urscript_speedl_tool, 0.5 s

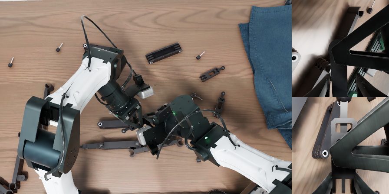R -12 809 221, -73 60 34, -25 -69 68, 21. L -44 801 205, 48 74 -46, 54 -67 -51, 29. Camera 907, -2 94 34, 100 2 0

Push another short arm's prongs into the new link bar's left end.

speedl(in_tool([0.000, 0.000, 0.000, 0.00, 0.00, 0.00]), a=5) # right
rq_move(228) # right
speedl(in_tool([0.000, -0.005, -0.001, 0.04, 0.00, -0.01]), a=5) # left
rq_move(255) # left
